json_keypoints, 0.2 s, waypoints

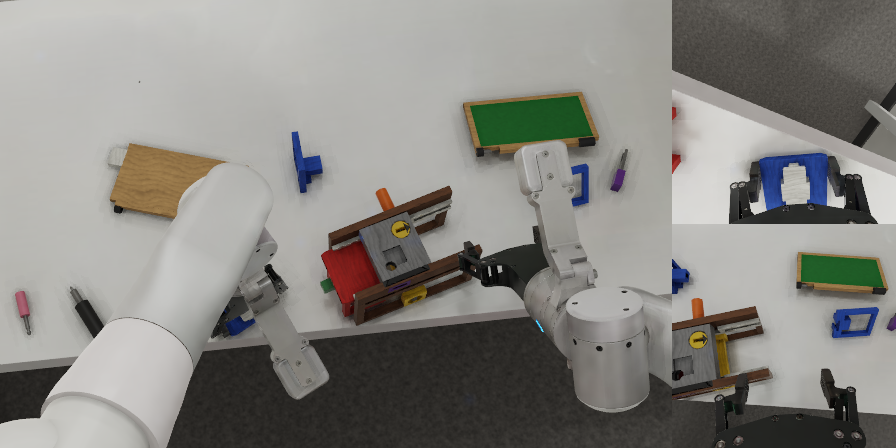R 533 -131 136, 66 7 -75, 12 -99 1, 69. L 534 152 14, 1 0 -100, -48 88 0, 61. Camera 193 89 1060, 38 -5 -92, -12 -99 0
{"right": {"points": [453.5, -139.9, 225.7, 527.4, -87.0, 135.6, 537.9, -175.2, 136.2]}, "left": {"points": [532.2, 151.4, 134.1, 514.2, 187.6, 14.0, 552.9, 116.1, 14.2]}}

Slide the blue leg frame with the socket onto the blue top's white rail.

{"right": {"points": [453.6, -139.8, 225.9, 527.5, -87.0, 135.7, 537.9, -175.2, 136.4]}, "left": {"points": [532.2, 151.4, 134.1, 512.0, 191.7, 14.0, 555.1, 112.0, 14.2]}}
